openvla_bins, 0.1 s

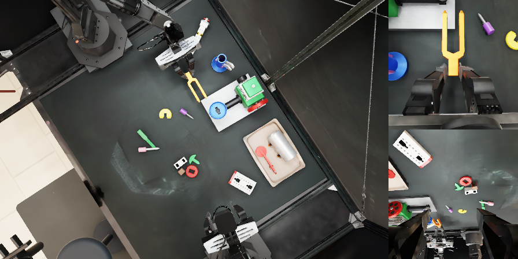R 78 238 854, -22 -49 84, -92 40 0, 67. L -22 -191 1004, 28 51 81, -86 50 -2, 16. Camera 1059, 0 -4 -100

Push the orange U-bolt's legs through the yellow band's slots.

128 128 128 128 128 128 255 134 130 128 128 128 128 0
